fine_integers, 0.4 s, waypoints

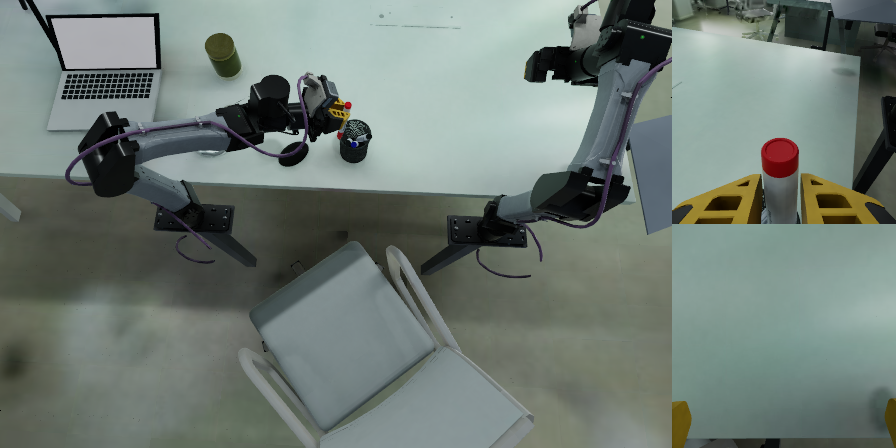R 277 -449 314, 46 1 -89, 0 -100 -1, 93. L 199 3 254, 30 -92 -25, -94 -32 5, 15. Camera -273 -3 1028, 26 1 -97, 5 -100 0
27740,-44872,31412,-30412,76,-7413,9300,19891,263,25412,16759,-11450,12420,1492

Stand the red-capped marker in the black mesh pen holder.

27736,-44864,31427,-30409,72,-7420,9300,22719,-670,29132,15650,-10792,14019,892
